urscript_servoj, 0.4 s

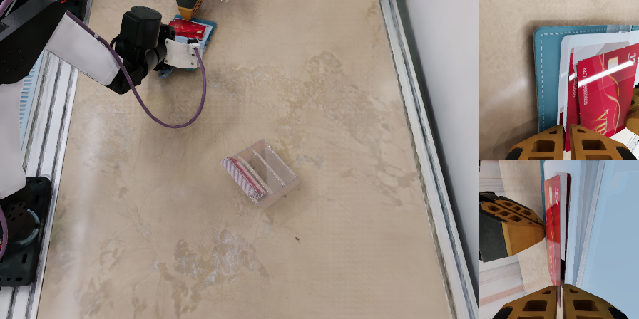R joints 56 121 52 38 -17 81, 244 138 30, 23 84 -48, -14 -46 -88, 1. L joints 1 115 65 -56 38 22, 283 210 19, -20 -61 -76, -22 -73 64, 0. Camera 382 -537 753, 2 44 -90, 100 -3 1
servoj([0.9722, 2.1044, 0.9075, 0.6718, -0.2933, 1.4104]) # right
rq_move(252) # right
servoj([0.0241, 2.0009, 1.1395, -0.9715, 0.6599, 0.3857]) # left
rq_move(255) # left

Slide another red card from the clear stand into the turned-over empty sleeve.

servoj([0.9769, 2.1060, 0.9129, 0.6607, -0.2741, 1.4173]) # right
rq_move(255) # right
servoj([0.0084, 1.9445, 1.1656, -1.0515, 0.6945, 0.3784]) # left
